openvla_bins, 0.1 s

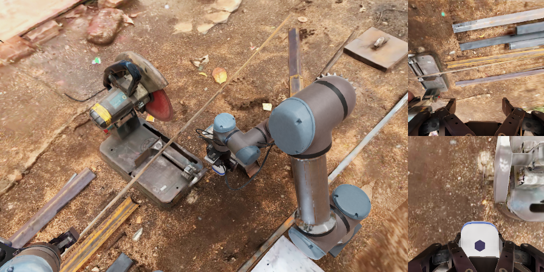R 71 127 1401, 0 56 83, -78 -52 36, 66. L -341 249 712, -35 16 92, -74 56 -37, 88. Camera 1277, 0 -56 -83

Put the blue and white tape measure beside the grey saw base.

128 129 129 128 128 128 75 128 128 128 128 128 128 255
